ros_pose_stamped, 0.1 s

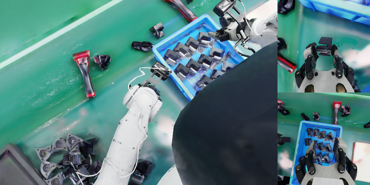R 408 -428 216, 70 13 -71, 17 -99 -1, 61. L 381 -126 71, 27 -38 -89, -93 -34 -13, 46. Camera 172 79 992, 24 -17 -95, -57 -82 0
right_pose: {position: {x: 0.4082, y: -0.4284, z: 0.2157}, orientation: {x: -0.920, y: -0.078, z: -0.381, w: 0.036}}
right_gripper: {position: 0.0605}
left_pose: {position: {x: 0.3812, y: -0.1261, z: 0.0711}, orientation: {x: 0.788, y: -0.568, z: 0.225, w: 0.079}}
left_gripper: {position: 0.0457}

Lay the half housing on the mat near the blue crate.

right_pose: {position: {x: 0.4084, y: -0.4284, z: 0.2158}, orientation: {x: -0.920, y: -0.079, z: -0.381, w: 0.036}}
right_gripper: {position: 0.0612}
left_pose: {position: {x: 0.3678, y: -0.1533, z: 0.0541}, orientation: {x: 0.787, y: -0.569, z: 0.224, w: 0.081}}
left_gripper: {position: 0.0000}
